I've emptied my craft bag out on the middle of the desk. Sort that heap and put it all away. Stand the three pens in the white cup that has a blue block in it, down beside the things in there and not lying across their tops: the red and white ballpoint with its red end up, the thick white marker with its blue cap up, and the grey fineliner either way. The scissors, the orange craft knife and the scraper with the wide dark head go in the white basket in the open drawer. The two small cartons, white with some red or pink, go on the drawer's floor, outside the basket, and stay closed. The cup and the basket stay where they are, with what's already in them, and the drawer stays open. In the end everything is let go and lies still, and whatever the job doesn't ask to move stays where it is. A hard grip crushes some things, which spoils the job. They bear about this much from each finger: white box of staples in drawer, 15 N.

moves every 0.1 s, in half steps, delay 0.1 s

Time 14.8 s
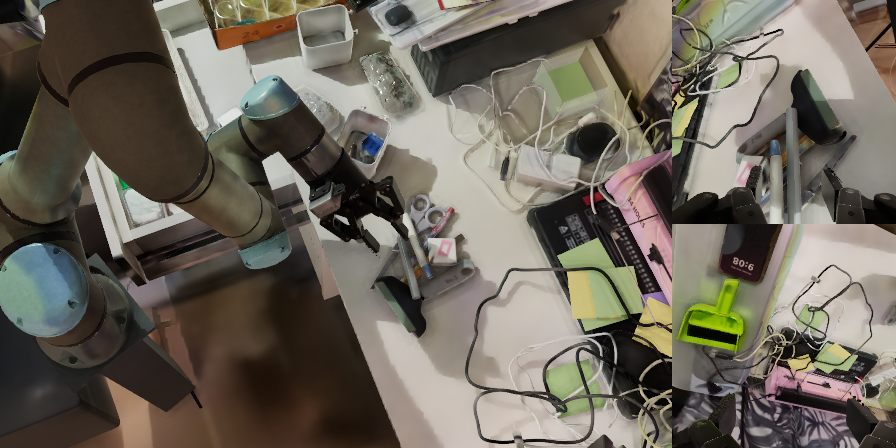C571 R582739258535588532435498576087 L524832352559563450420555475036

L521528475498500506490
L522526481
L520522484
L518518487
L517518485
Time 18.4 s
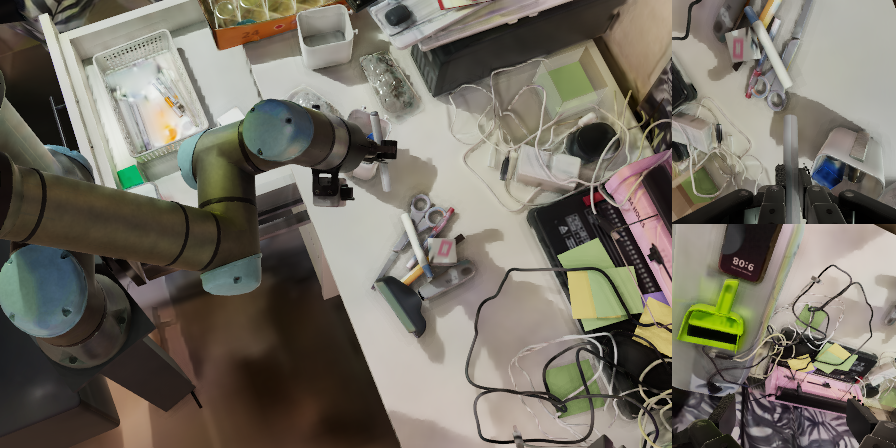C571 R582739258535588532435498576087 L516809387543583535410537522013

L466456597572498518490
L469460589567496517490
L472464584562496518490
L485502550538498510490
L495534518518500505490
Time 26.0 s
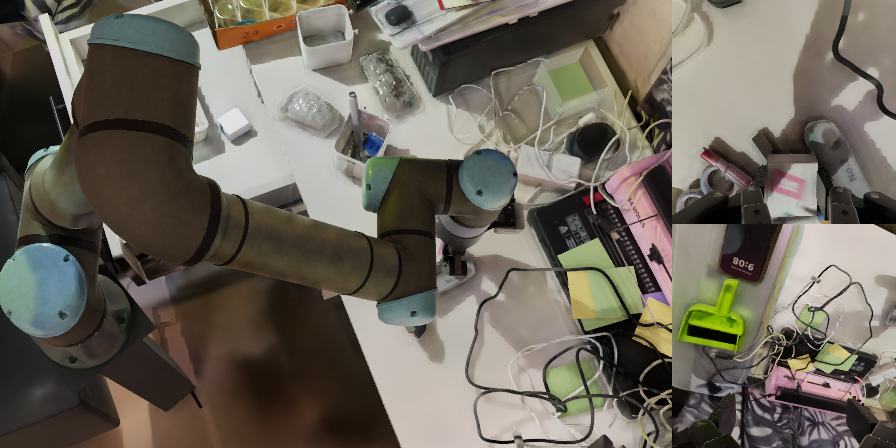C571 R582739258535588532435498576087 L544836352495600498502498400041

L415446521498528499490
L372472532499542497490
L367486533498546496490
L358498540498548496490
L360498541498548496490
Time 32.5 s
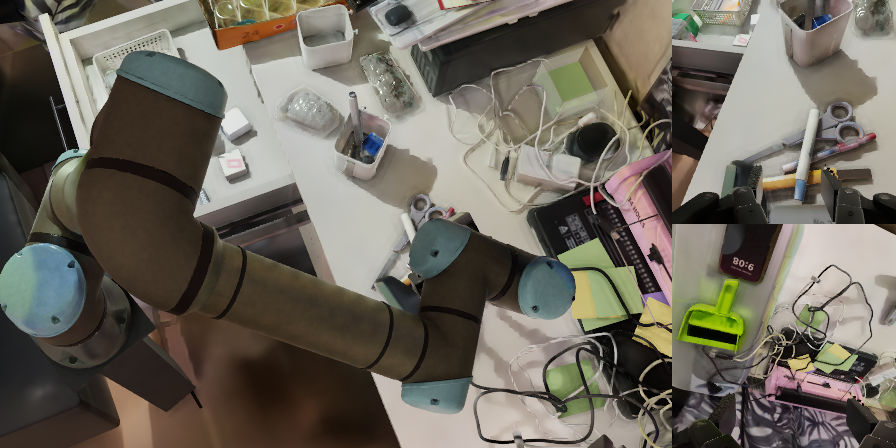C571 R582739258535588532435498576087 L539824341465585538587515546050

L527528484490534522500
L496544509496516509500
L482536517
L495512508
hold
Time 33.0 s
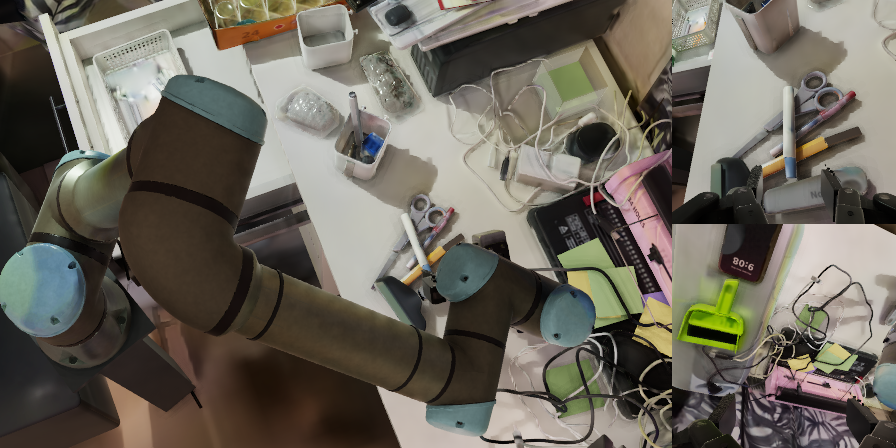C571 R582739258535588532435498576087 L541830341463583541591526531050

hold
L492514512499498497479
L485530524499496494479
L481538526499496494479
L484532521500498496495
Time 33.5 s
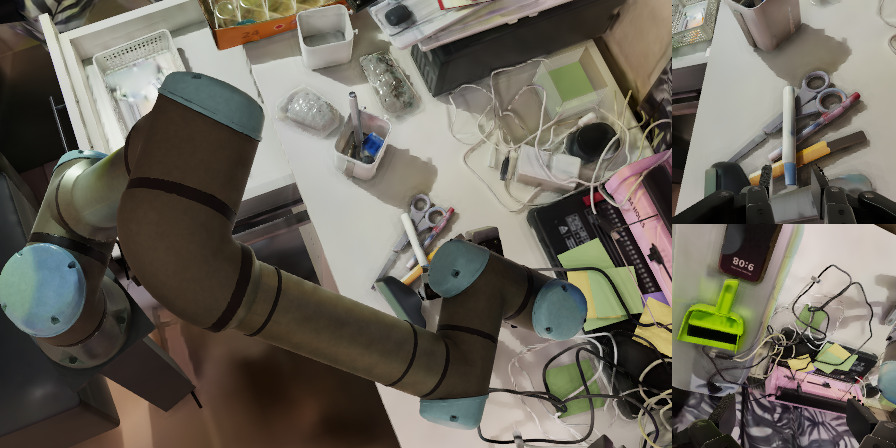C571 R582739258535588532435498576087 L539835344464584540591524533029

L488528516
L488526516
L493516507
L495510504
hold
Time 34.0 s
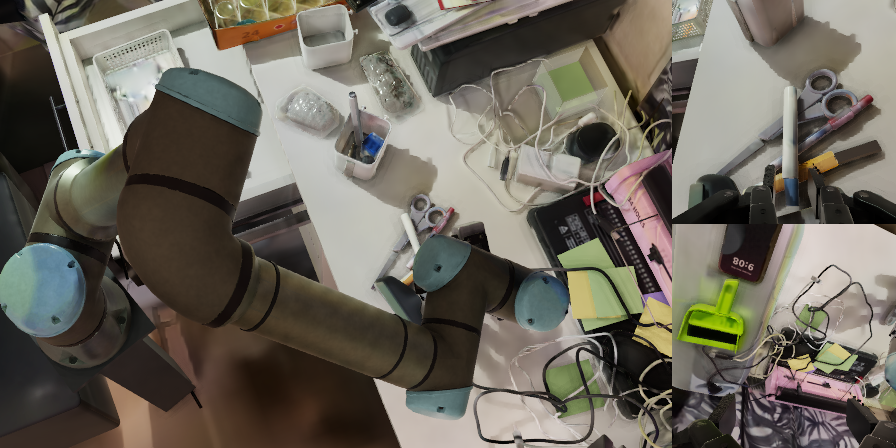C571 R582739258535588532435498576087 L537839346465585540592522533029

hold
hold
L497506501
L497508501
L497506501
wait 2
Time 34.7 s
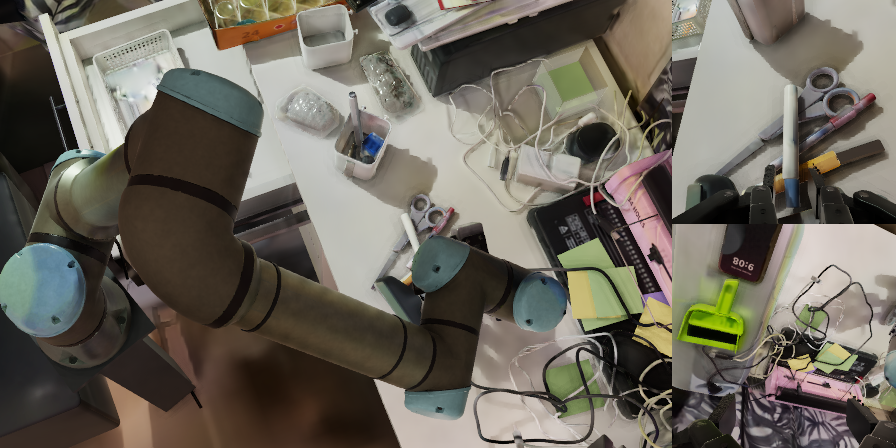C571 R582739258535588532435498576087 L536840346465585540592523533029

hold
L500500500500500500471
L500500500500500500471
L500500500500500500473
L500500500500500500486
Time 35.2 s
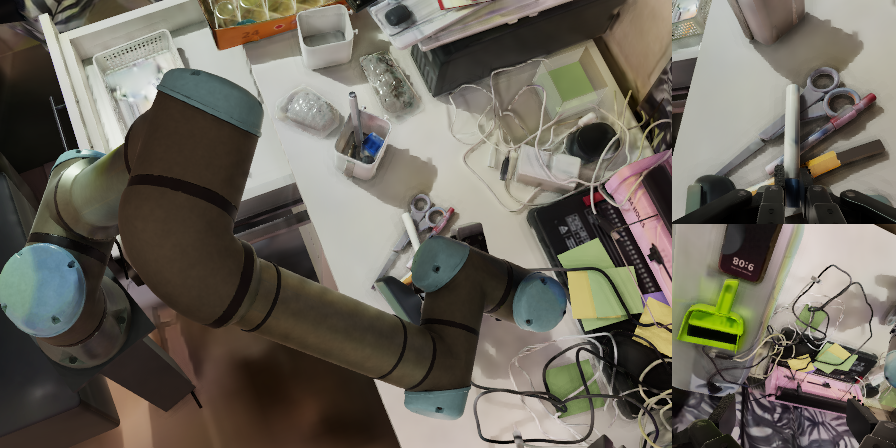C571 R582739258535588532435498576087 L536840346465585540592523533014

L500500500500500500487
L500500500500500500487
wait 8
L500470500
L499440502499502502490
L490406520490518515490
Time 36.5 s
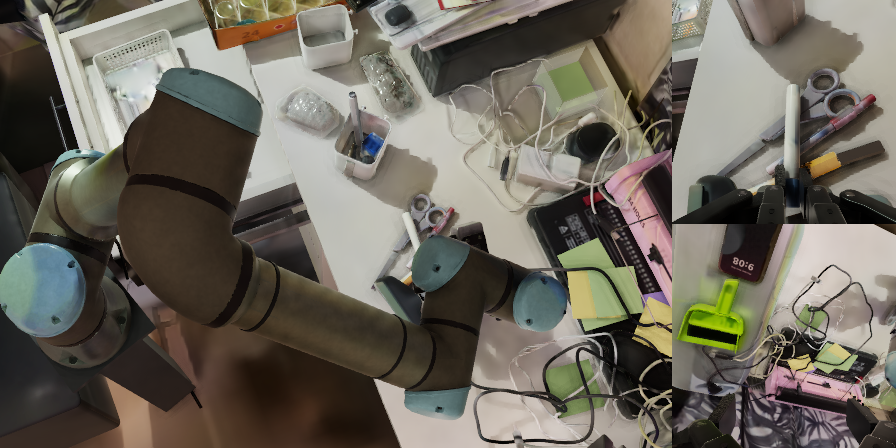C571 R582739258535588532435498576087 L536836346465585540592523533014

L481396538481534526490
L469410556473550538490
L466428561470554540490
L463444564467558543490
L466444564466556542490
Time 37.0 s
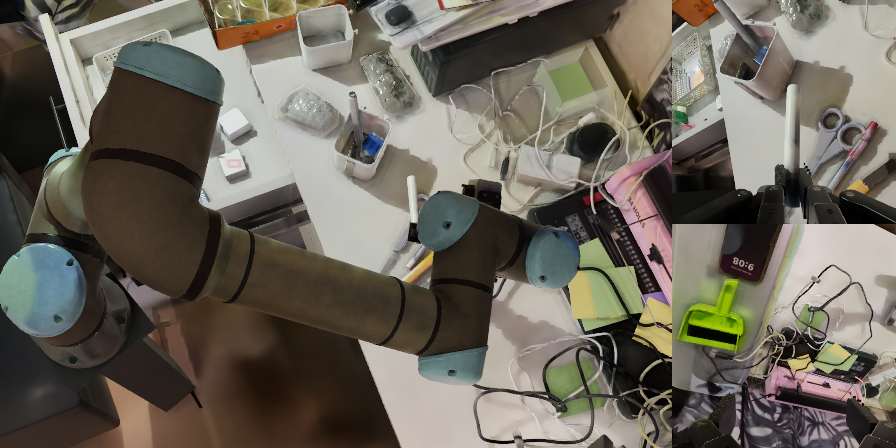C571 R582739258535588532435498576087 L530818358456581538586550492014

L465446563466556542490
L463444564463554543490
L463444564461554542490
L463444564460552541490
L463444564460552541490
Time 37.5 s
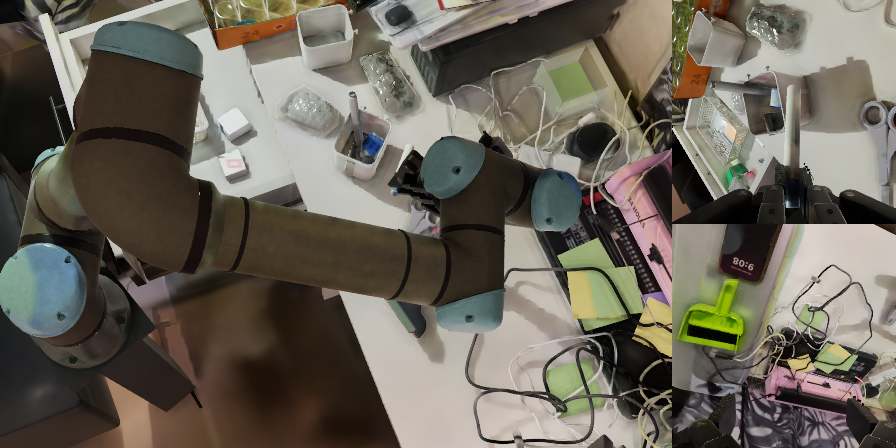C571 R582739258535588532435498576087 L522806372445576536551564443014

L463444564457550541490
L463444564454550542490
L463446564452548541490
L463448564452548541490
L463448564452548541490
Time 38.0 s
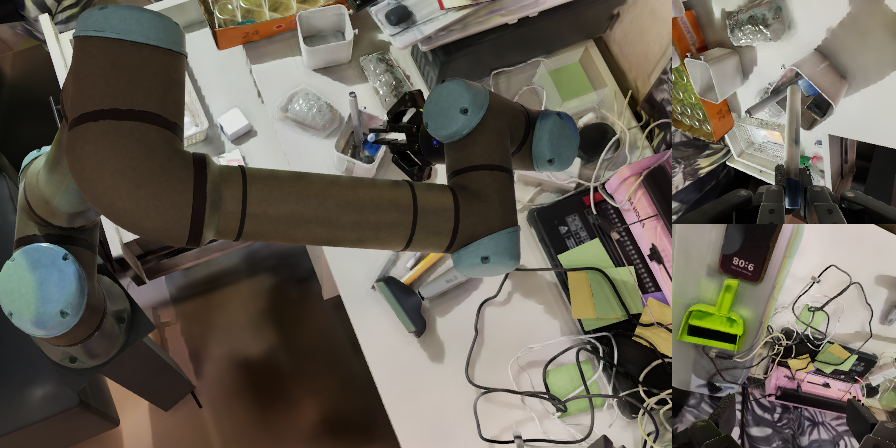C571 R582739258535588532435498576087 L513794387435569533502545411014

L465448563451546540490
L463446564449544539490
L466452561450540537490
L468456558451538535490
L481496533469524523490
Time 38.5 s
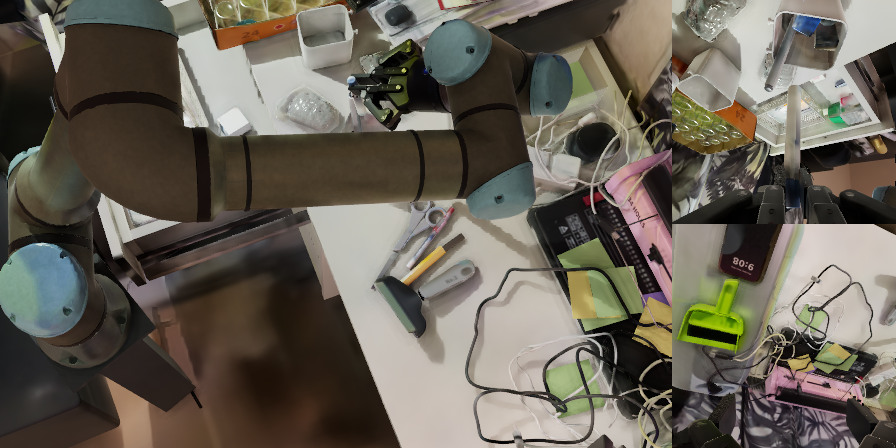C571 R582739258535588532435498576087 L506782401427561532462503408014

L491530513485512512490
L500536500
L500514500
hold
hold
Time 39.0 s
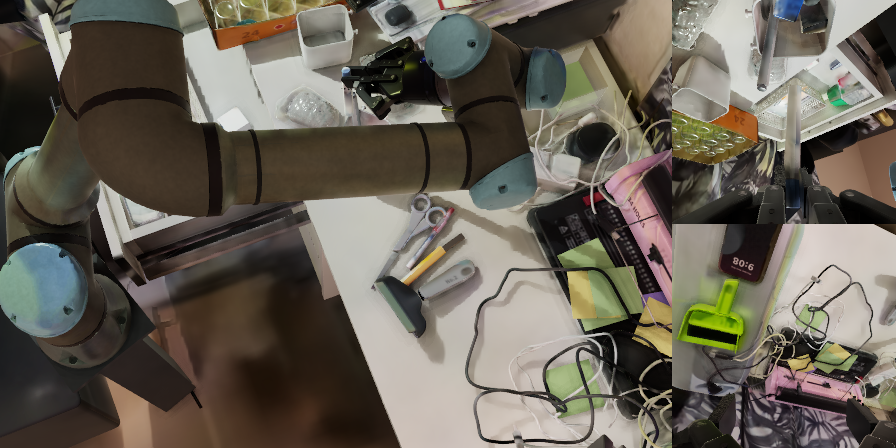C571 R582739258535588532435498576087 L505786403426559531457495410013

hold
L507518497504500500490
L512538493510500499490
L511564490508500498490
L505574492
L504582493
L504582493
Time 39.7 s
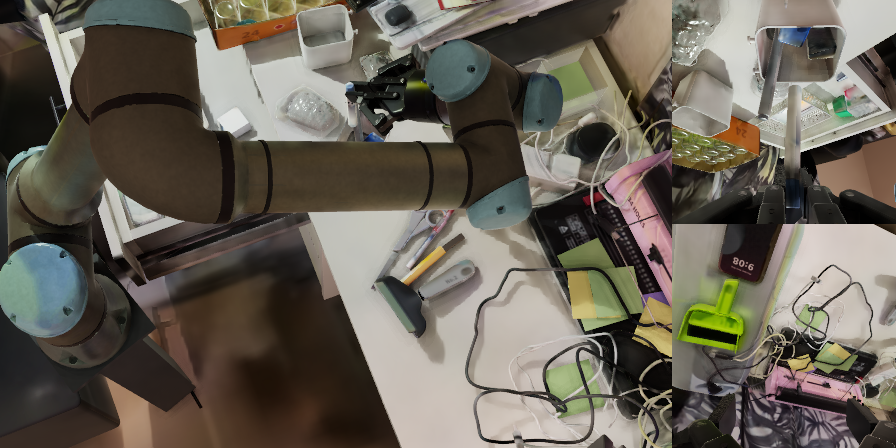C571 R582739258535588532435498576087 L506799402426558534457499410013

L503582492
L503580492
L498566489504498493490
L493554488508498488490
L487538487511498483490
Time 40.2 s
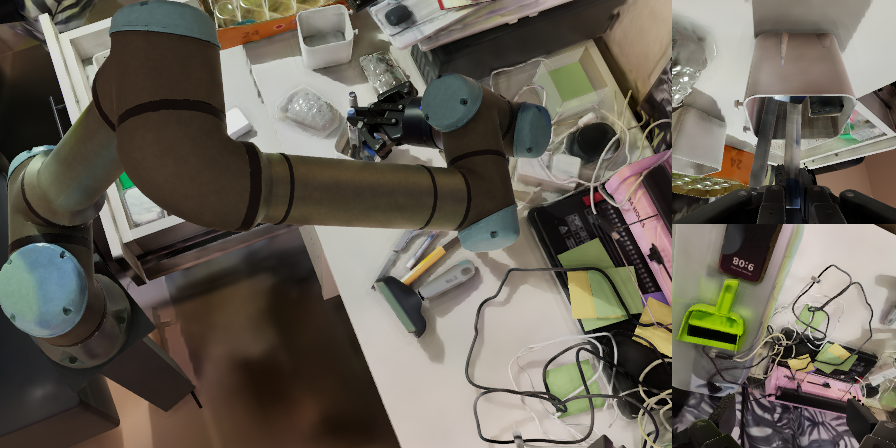C571 R582739258535588532435498576087 L506816400428560535458502409013

L488530490509498482490
L493514493506498487490
L497504498
hold
hold
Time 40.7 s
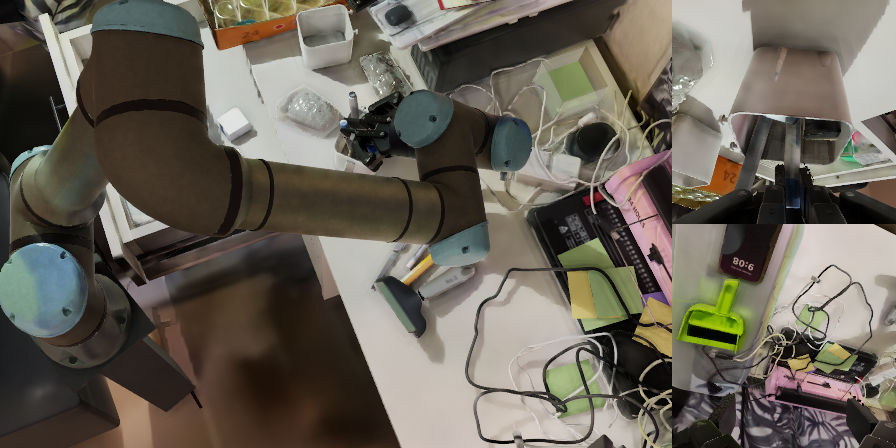C571 R582739258535588532435498576087 L504820398432564537459509409013

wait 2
L500498500500500500514
L500498500500500500512
L500496500500500500512
L500496500
L496472500
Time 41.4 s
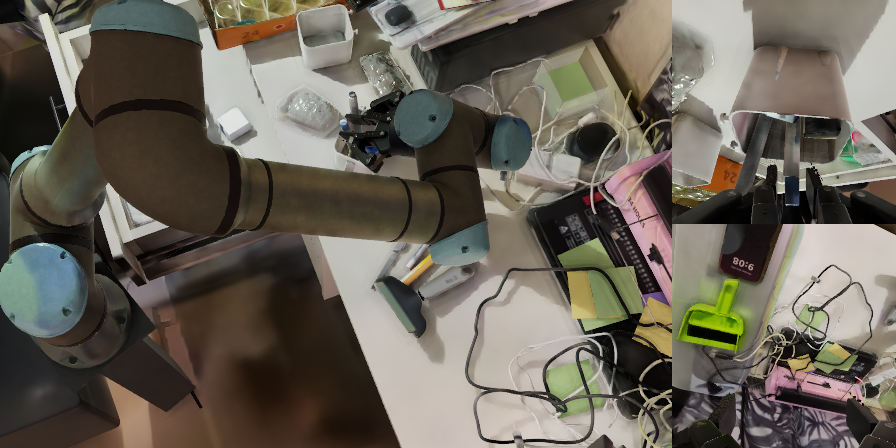C571 R582739258535588532435498576087 L504819398433564537459509409026

L492448497
L503448476507484481500
L516466453513472461500
L530498434517458447500
L534514432516456446500
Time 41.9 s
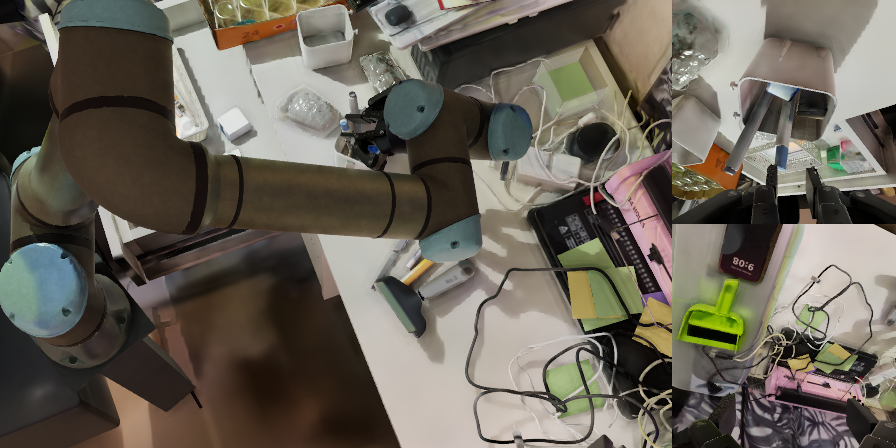C571 R582739258535588532435498576087 L506811391441574532476522405026

L538526429514450449500
L538524429512450448500
L538524427508446450500
L536524428505446451500
L538524427500444455500
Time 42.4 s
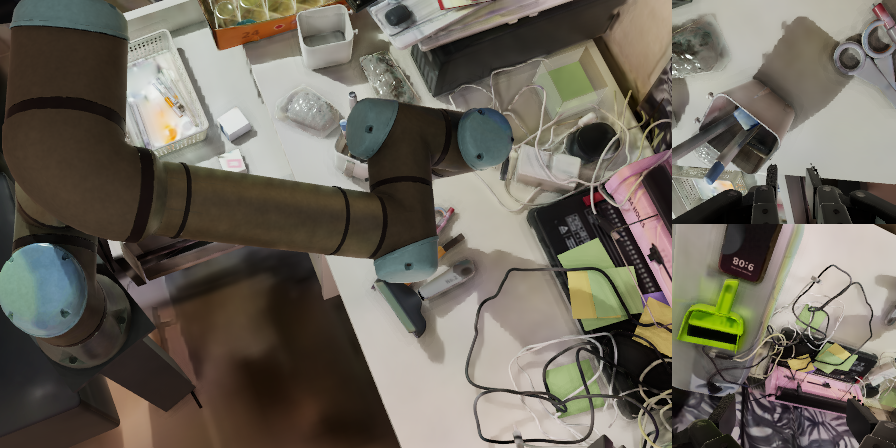C571 R582739258535588532435498576087 L515817375465592519527529408026

L538524429498442456500
L539524428494440458500
L538524429491440459500
L536530433489444465500
L532534440487448468500
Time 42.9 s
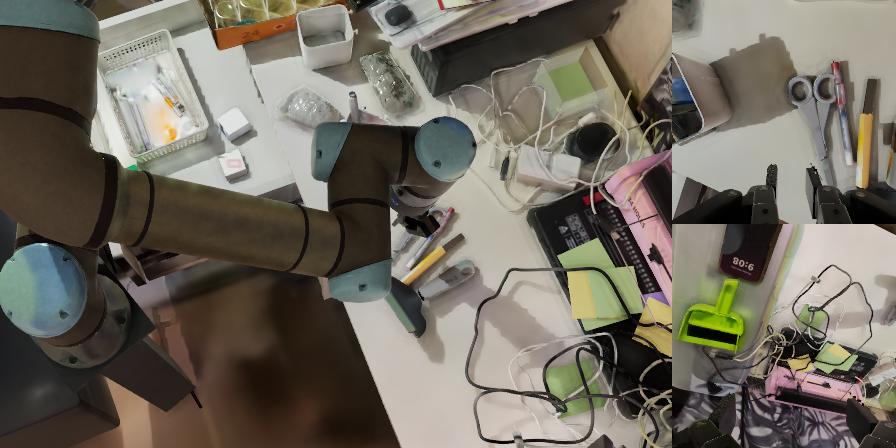C571 R582739258535588532435498576087 L523823359492600504573508432026

L519546462493470481500
L507556485497488491500
L500540500
L500518500
hold
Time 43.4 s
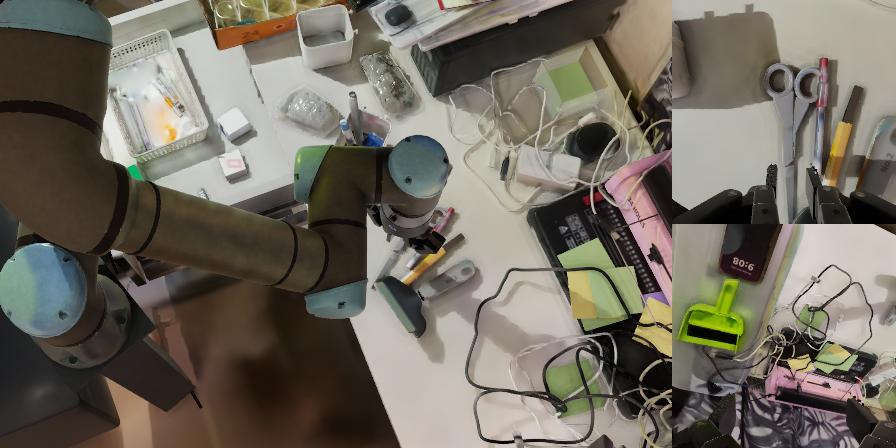C571 R582739258535588532435498576087 L526831354500600500582499442026

hold
L500524500
L500546500
L500556500501502503500
L500546500
L500538500
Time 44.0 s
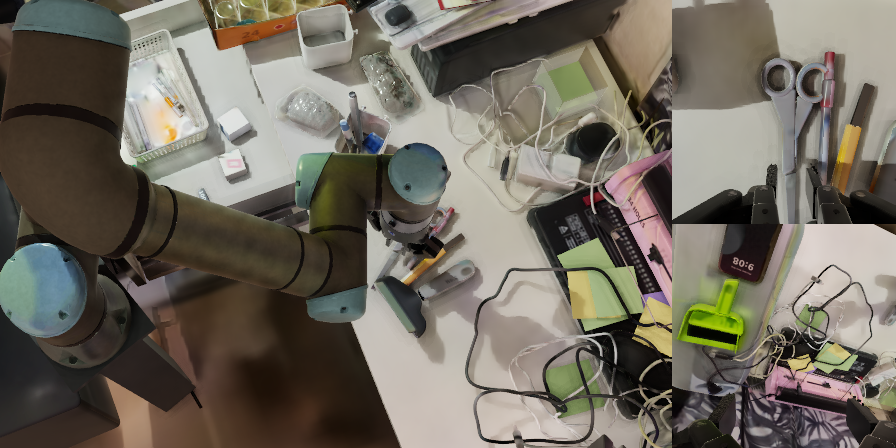C571 R582739258535588532435498576087 L525839354499600500581501442026

L500536500
L500524500
L500512500
hold
hold
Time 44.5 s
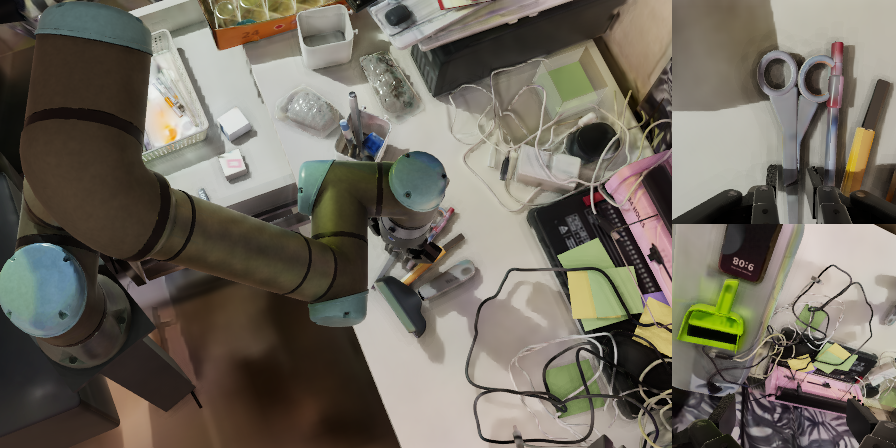C571 R582739258535588532435498576087 L526844354499600500581501442026

L500502500500500500475
L502500501501500498475
L500500500500500500476
L500500500500500500485
L498500499500500500485
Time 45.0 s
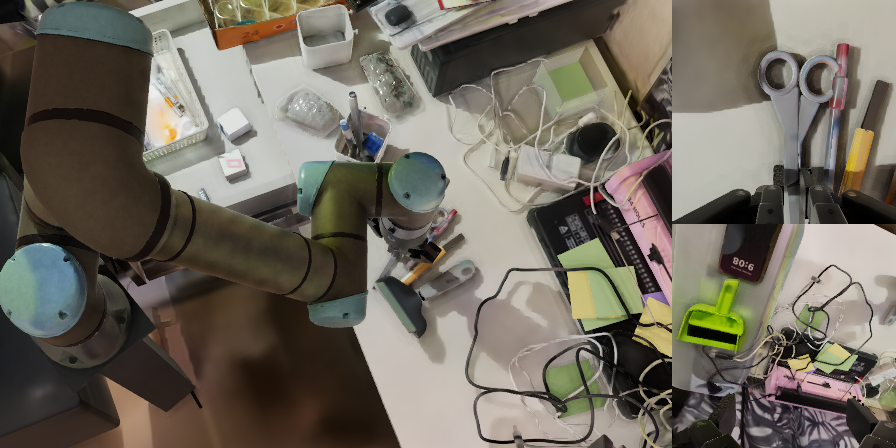C571 R582739258535588532435498576087 L526844354500600500581500442016

L499500502500500500485
hold
hold
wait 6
L480488513
L460476529
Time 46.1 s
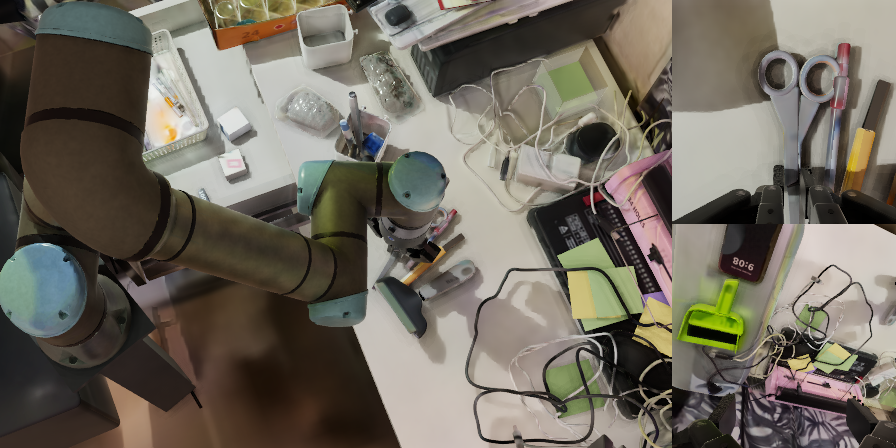C571 R582739258535588532435498576087 L525844354499600500581500442016

L462428526
L484392511
L475370510500494500490
L454380520498486499490
L411418538498476499490
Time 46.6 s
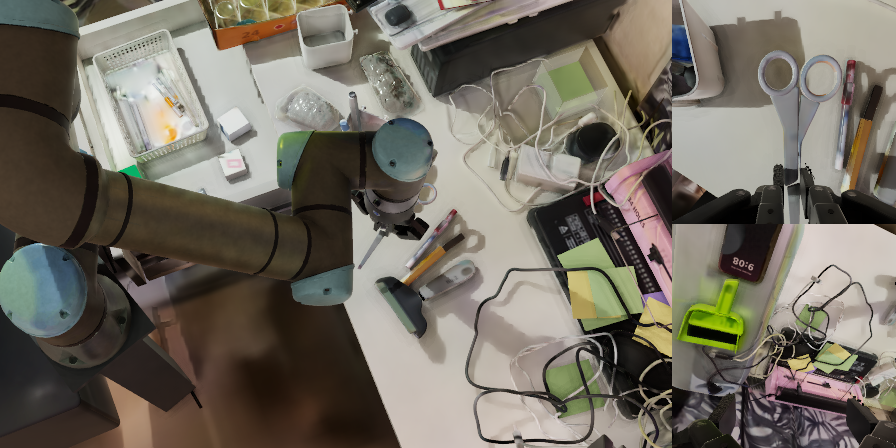C571 R582739258535588532435498576087 L516822359499600500583501445016

L387454546498470499490
L367490555499466502490
L367500555499464502490
L368510558499464502490
L368510558500464500490
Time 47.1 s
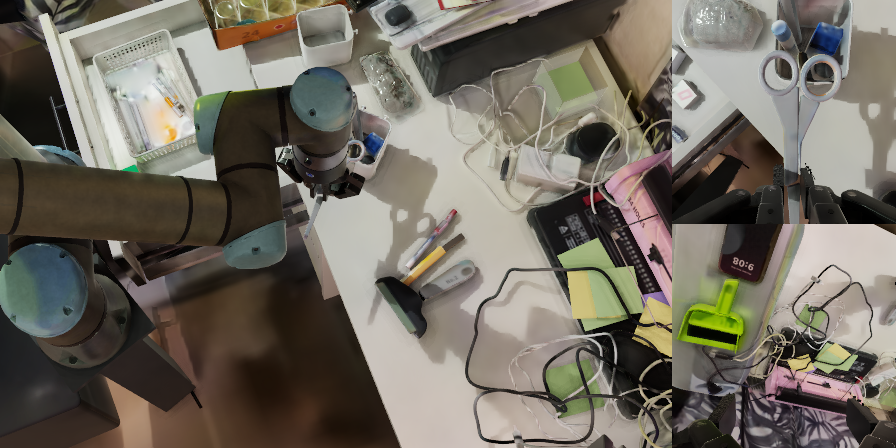C571 R582739258535588532435498576087 L488817371499600498595500468016

L372512563500464500490
L374512567500464500490
L379512577499464502490
L382512581497464501490
L386512586497466501490
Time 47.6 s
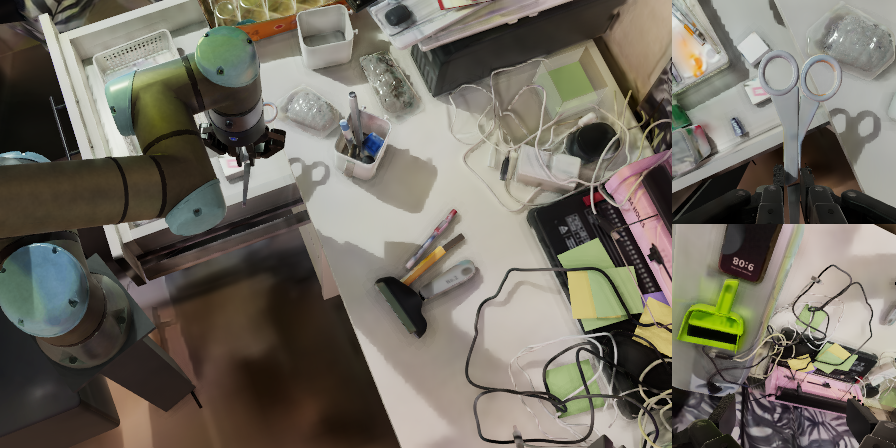C571 R582739258535588532435498576087 L460819388499600497600501497016

L388512590499466502490
L395512597499466502490
L401510603499464502490
L406510606500464500490
L408512607502464501490
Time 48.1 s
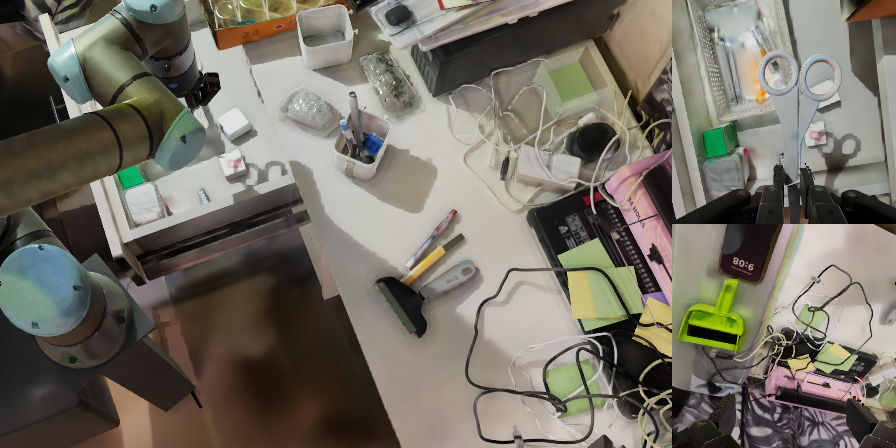C571 R582739258535588532435498576087 L435822410499600495597503525016

L411522605502468501490
L415532600499470502490
L430556583499474502490
L440572571499476502490
L464592541502486501490
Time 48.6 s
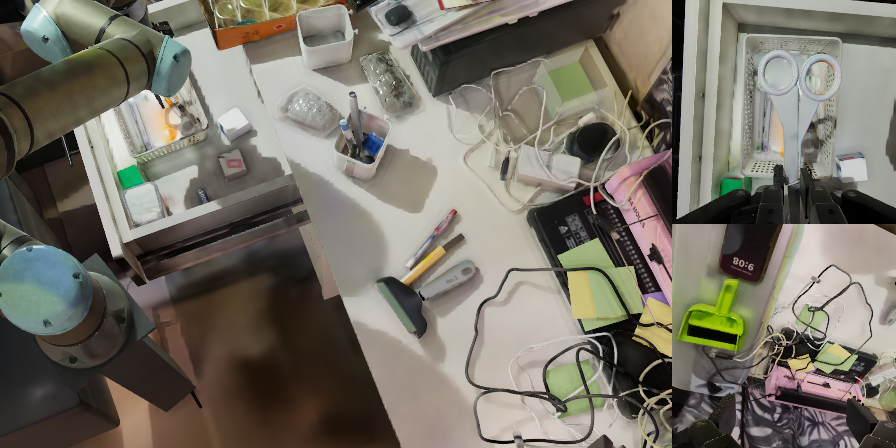C571 R582739258535588532435498576087 L417832430498600494589504546016

L479598525502494501490
L494604506
L498602503
L500588500
L500576500
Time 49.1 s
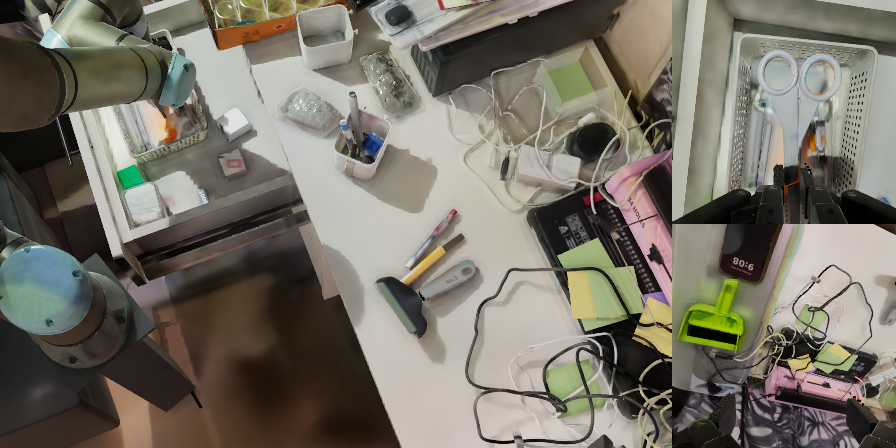C571 R582739258535588532435498576087 L415854433498600495587504549016

L500542500
L500518500
hold
hold
L500514500
L500530500
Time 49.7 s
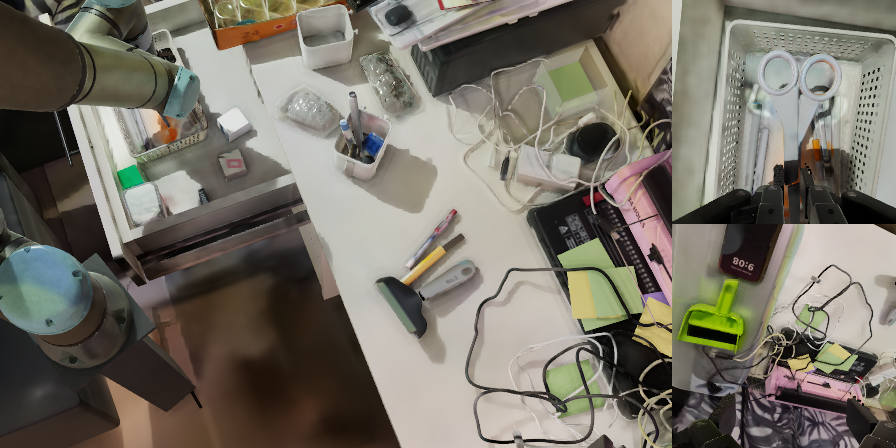C571 R582739258535588532435498576087 L415860433498600495587504549016

L501552498
L500560500
L500556500
L498548499
L500536500
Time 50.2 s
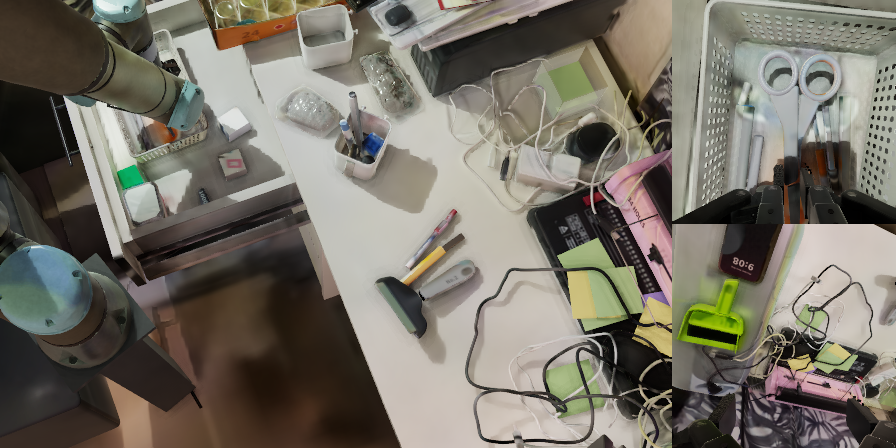C571 R582739258535588532435498576087 L415871433498600495587504549016

L500532500
L500518500
L500508500
hold
hold
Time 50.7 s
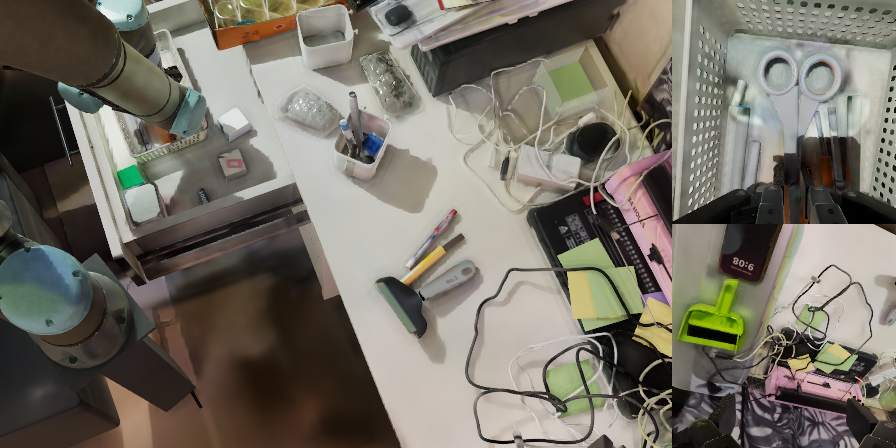C571 R582739258535588532435498576087 L415875433498600495587504549016

L500500500501498498514
L500498500501498498510
L500496500498500499510
L500496500
L500470500
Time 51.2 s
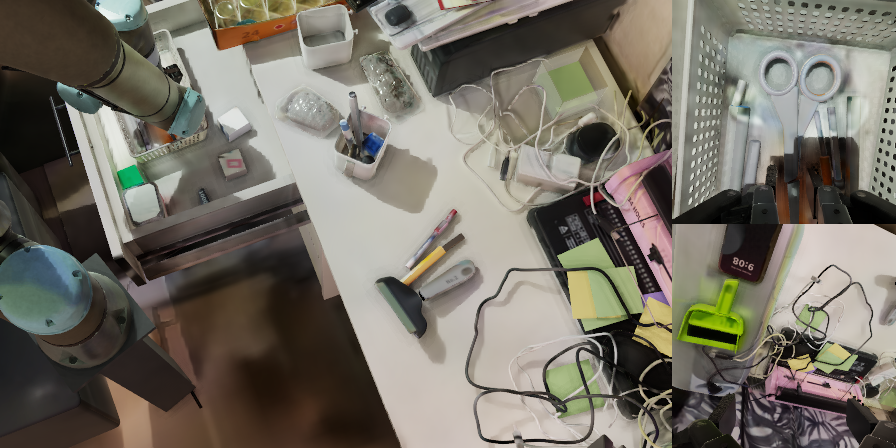C571 R582739258535588532435498576087 L415875433498600495587504549025

L500444500
L500400500
L498378499
L504358498500496500500
L509354494
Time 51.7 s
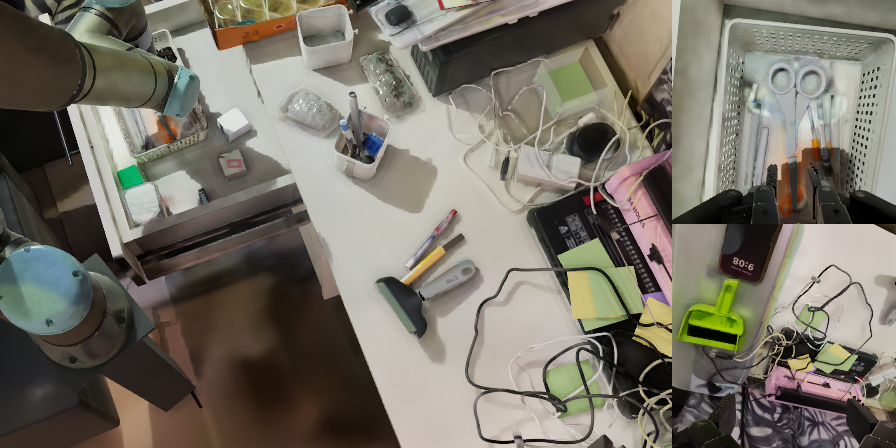C571 R582739258535588532435498576087 L415853433498600494587504549025

L525354483499488502500
L535358475498484503500
L560374458497474505500
L574386448496468507500
L595416433495458511500
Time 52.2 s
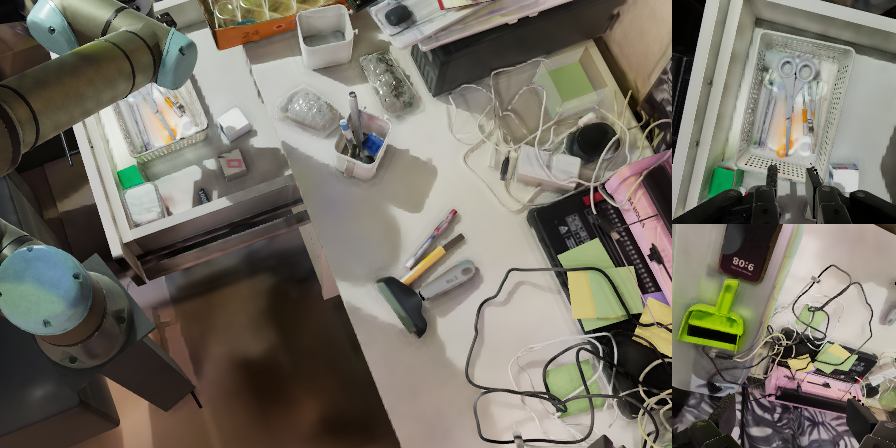C571 R582739258535588532435498576087 L425822426496600492578508562025

L605436425494454513500
L615466417495450516500
L619478415495448516500
L622494417495448516500
L626496419496448517500
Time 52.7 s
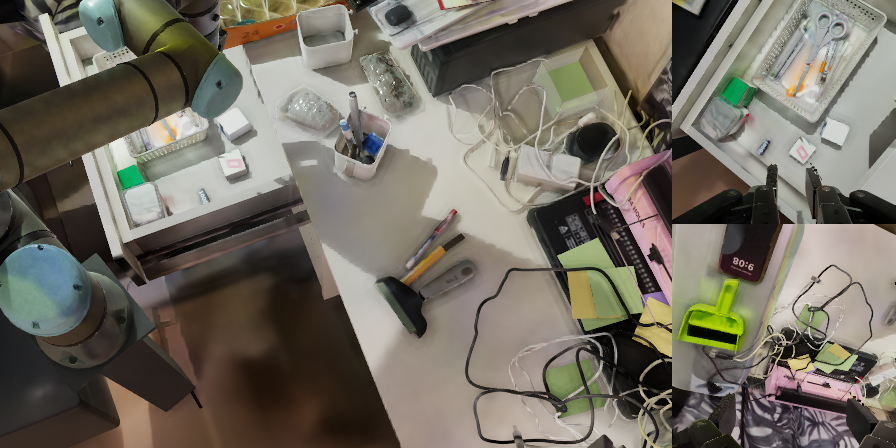C571 R582739258535588532435498576087 L451813408489598485547518587025

L627500424498448518500
L630500427497446519500
L631500432497448519500
L634500436498448522500
L637500443499448523500
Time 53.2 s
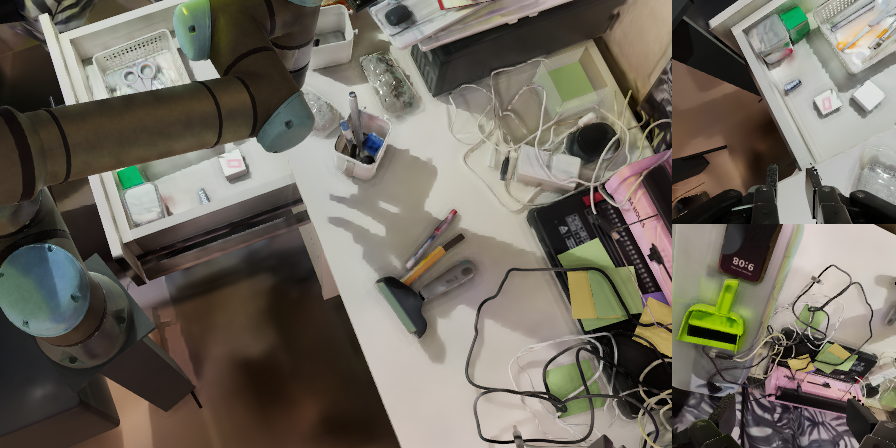C571 R582739258535588532435498576087 L481813392482596477504524597025

L639500446501448524500
L639500454502450523500
L640500456502450523500
L641502462503450525500
L642502463503450525500
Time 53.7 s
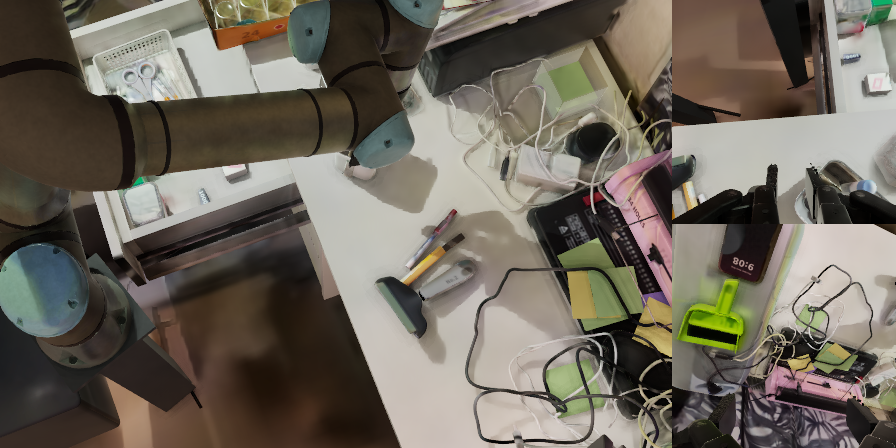C571 R582739258535588532435498576087 L514813381475592470461519590025

L643502466504452527500
L642502467504452527500
L633514467506456528500
L626528467504458527500
L577564473503472518500
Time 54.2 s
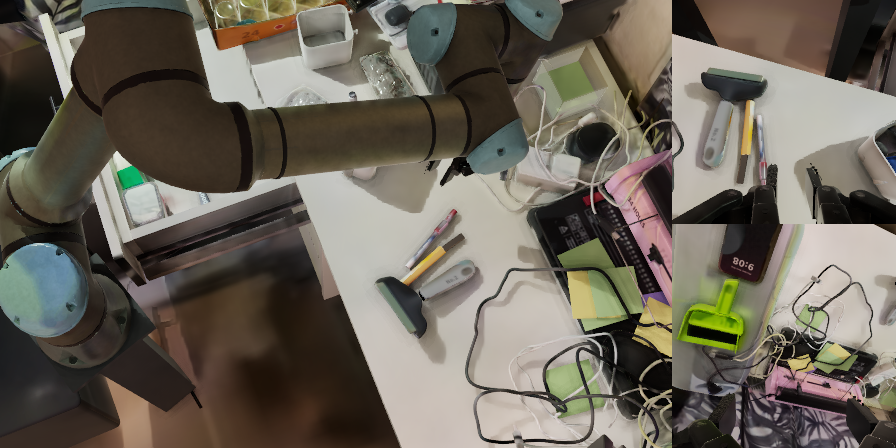C571 R582739258535588532435498576087 L546815373469588464429504570025

L535592482501486510500
L496594483
L490578482
L490542489
L496518495
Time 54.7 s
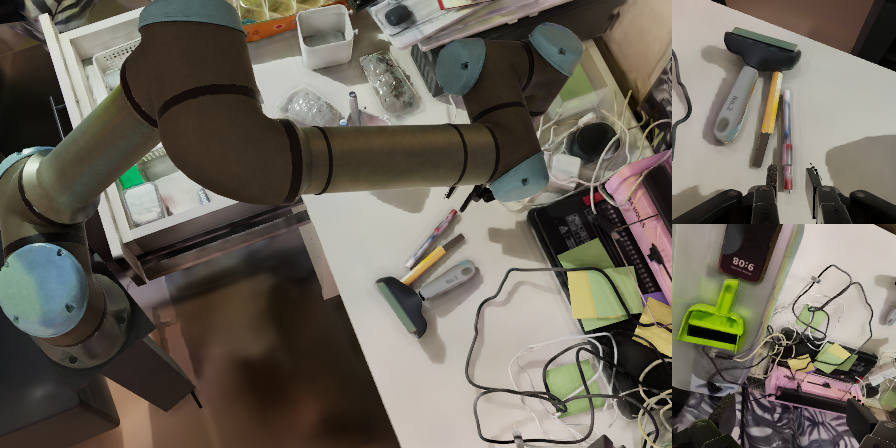C571 R582739258535588532435498576087 L548832370467587462425500566025

hold
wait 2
L498522496
L494540491
L490548489
L489540488
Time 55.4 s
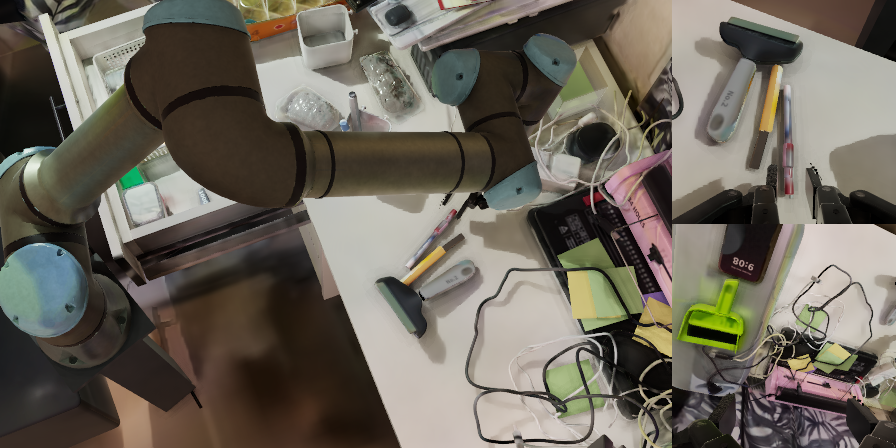C571 R582739258535588532435498576087 L548837368467587462425500566025

L490534489
L491530487
L494518491
L496508495
hold
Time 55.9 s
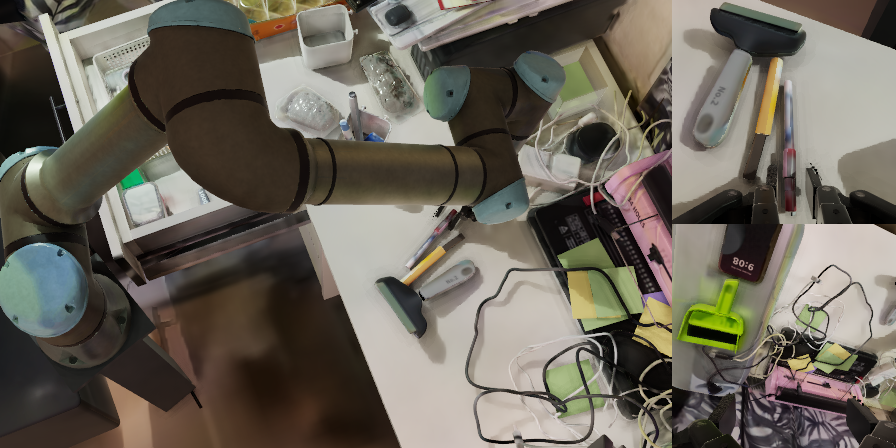C571 R582739258535588532435498576087 L546842366467586462425500566025

hold
hold
L500500500500498500475
L500500500500498500475
L502500501500498500476
L501500503500500500492
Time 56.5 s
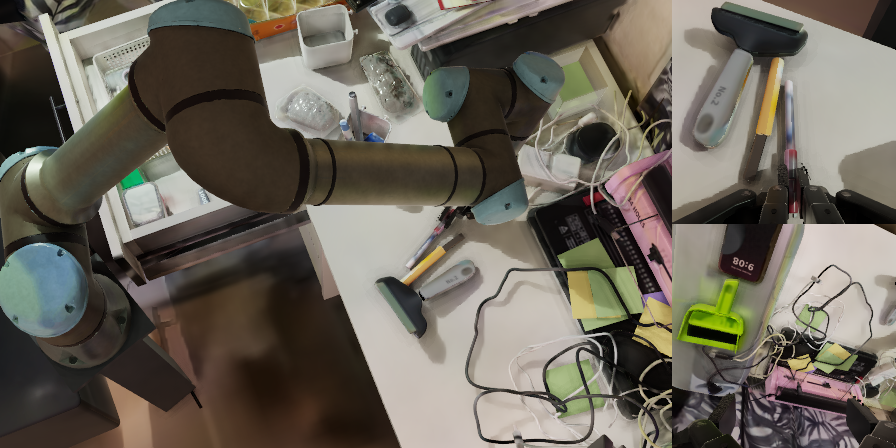C571 R582739258535588532435498576087 L546842366467586462424500565008

L501500503500500500493
L499500502499500502493
L500500500499500502493
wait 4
L498474499
L499446502
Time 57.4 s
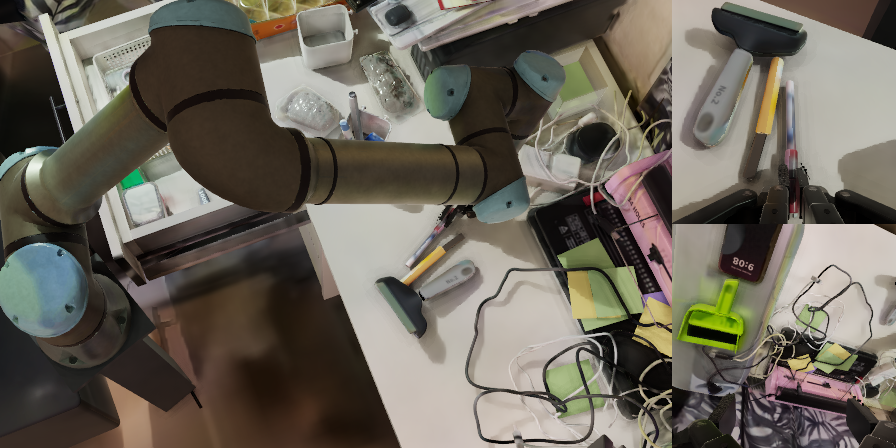C571 R582739258535588532435498576087 L546842366467586461424500565008

L491406513513500487493
L485388524524502477493
L471388541541502462493
L468402551548504455493
L463410557554504449493
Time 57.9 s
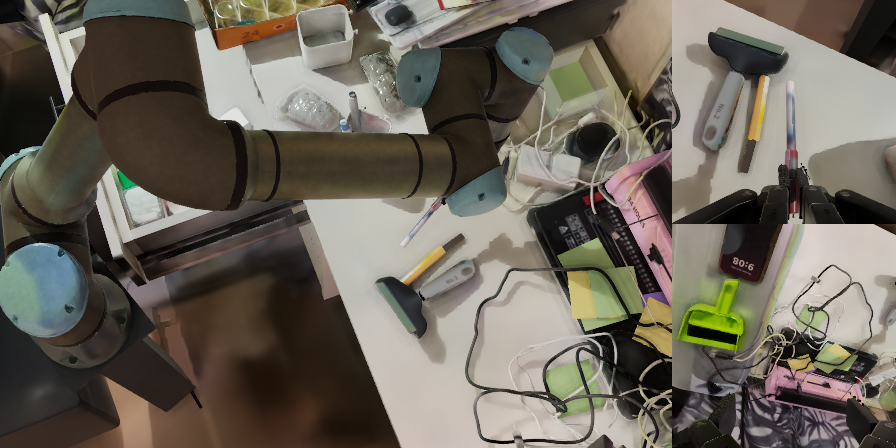C571 R582739258535588532435498576087 L541820373485597482425501566008

L464410556556504450493
L462412556556502450493
L462410556556502450493
L462410556555504452493
L462410556556504453493
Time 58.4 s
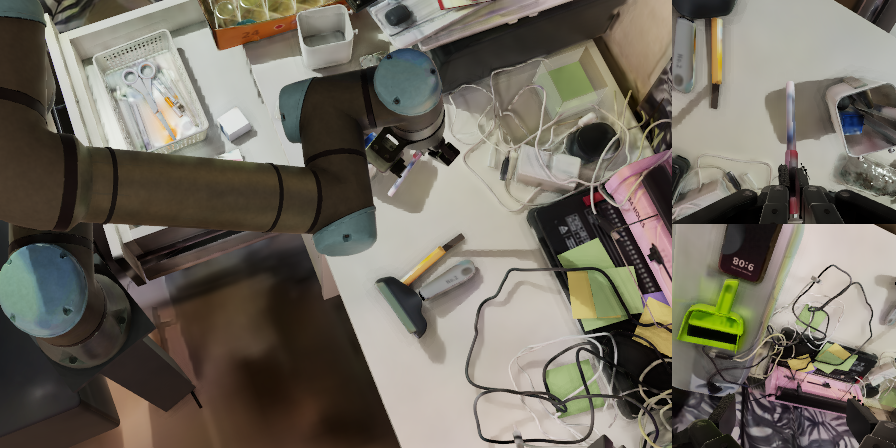C571 R582739258535588532435498576087 L532800386523594525427500568008

L460410555556504453493
L460408555556502453493
L462416552552502455493
L464424548550502459493
L476476530531502474493
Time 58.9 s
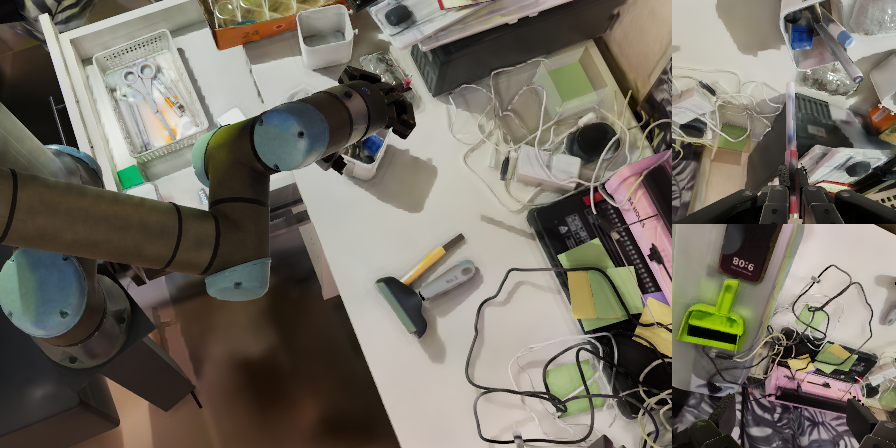C571 R582739258535588532435498576087 L523781398553561559428496569008

L486520515515500488493
L496534502
L497514501
hold
hold
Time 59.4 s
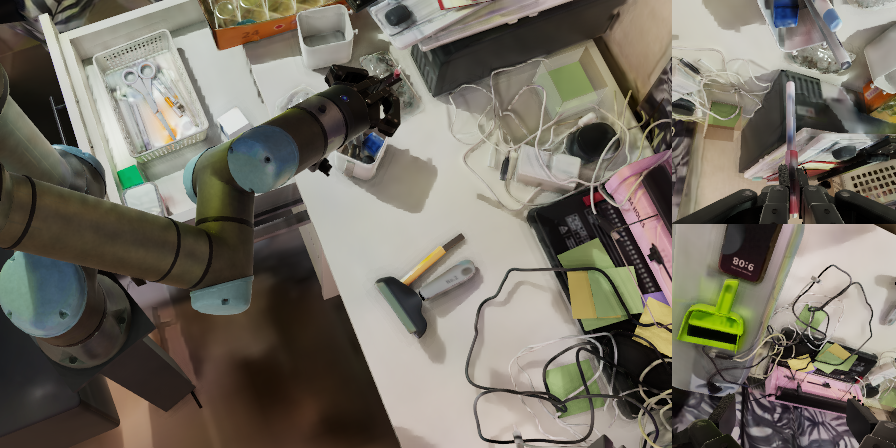C571 R582739258535588532435498576087 L521784400556554563428495569008

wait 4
L500510500498486499493
L499520502498472499493
L499540502500470500493
L499550502500478500493
L499566502500490500493
L499570502
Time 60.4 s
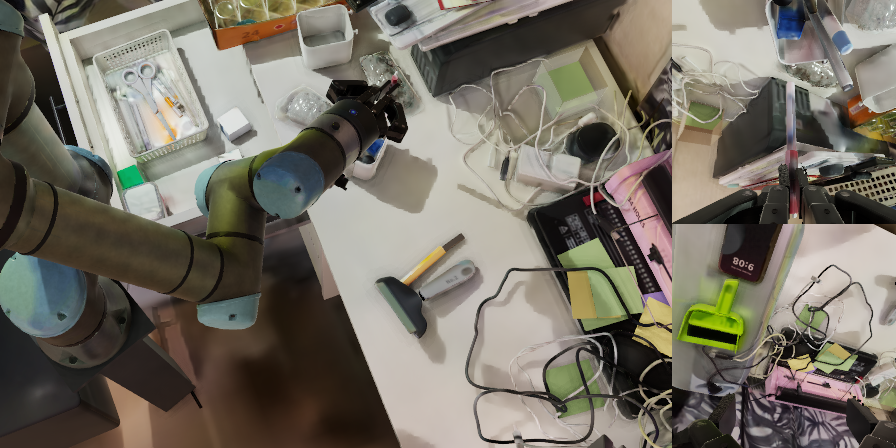C571 R582739258535588532435498576087 L521792400545554571417496555008

L496574502
L496574502
L496574502
L497574501
L498562496505500503493
